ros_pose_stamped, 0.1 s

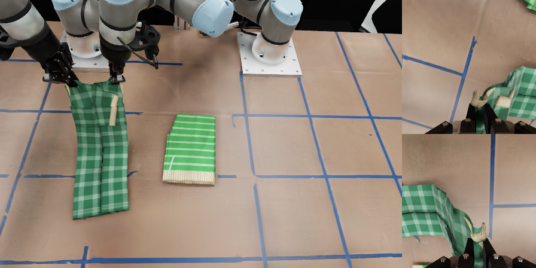R 364 -292 225, 1 21 -98, -100 4 0, 12. L 348 -183 221, -6 -25 -97, 96 26 -13, 12. Camera 860 6 810, -50 7 -86, 3 100 7
right_pose: {position: {x: 0.3637, y: -0.2920, z: 0.2249}, orientation: {x: -0.688, y: 0.717, z: 0.073, w: 0.077}}
right_gripper: {position: 0.0118}
left_pose: {position: {x: 0.3478, y: -0.1832, z: 0.2209}, orientation: {x: 0.598, y: 0.792, z: -0.117, w: 0.050}}
left_gripper: {position: 0.0117}

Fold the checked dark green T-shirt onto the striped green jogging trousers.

right_pose: {position: {x: 0.3737, y: -0.2837, z: 0.2466}, orientation: {x: -0.688, y: 0.718, z: 0.074, w: 0.077}}
right_gripper: {position: 0.0000}
left_pose: {position: {x: 0.3596, y: -0.1767, z: 0.2456}, orientation: {x: 0.608, y: 0.784, z: -0.113, w: 0.056}}
left_gripper: {position: 0.0000}
